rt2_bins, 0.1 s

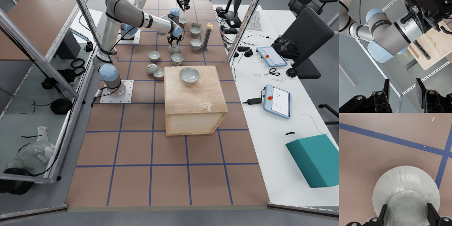R 492 139 81, 2 5 -100, 96 27 3, 57. L 572 303 345, -21 -98 3, 60 -15 -79, 40. Camera 415 -1128 997, 2 48 -88, 100 -1 2

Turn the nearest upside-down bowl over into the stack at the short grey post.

0 134 131 146 146 120 129 206 128 128 128 128 128 128 140
